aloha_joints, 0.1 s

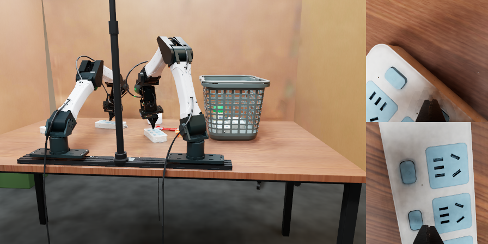R joints 37 112 78 -49 11 15, 333 -34 58, 24 -5 -97, 37 -92 14, 0. L joints -6 148 130 -59 -23 -29, 555 248 44, 27 35 -90, 43 -88 -22, 0. Camera -954 -287 381, 97 8 -22, 9 -100 0
[-0.096, 2.579, 2.267, -1.022, -0.408, -0.498, 0.00, 0.642, 1.962, 1.361, -0.850, 0.184, 0.262, 0.00]

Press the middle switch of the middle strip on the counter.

[-0.096, 2.589, 2.265, -1.027, -0.398, -0.502, 0.00, 0.642, 1.962, 1.361, -0.850, 0.184, 0.262, 0.00]
